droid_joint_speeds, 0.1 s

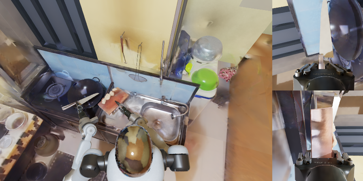R joints -60 79 -12 93 -79 4 -3, 518 156 289, 71 70 -2, 2 2 100, 56. L joints 92 -58 -37 -128 86 39 37, 482 455 394, 86 49 -16, -24 12 -96, 16. Camera -122 -12 1498, 53 -1 -85, -4 -100 -2

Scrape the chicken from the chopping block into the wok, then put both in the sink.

[0.46, 0.22, -0.49, -0.47, 0.21, -0.42, 0.08, 0.85, -0.85, -0.75, 0.34, 0.07, 1.10, -0.02, 1.06, 1.00]
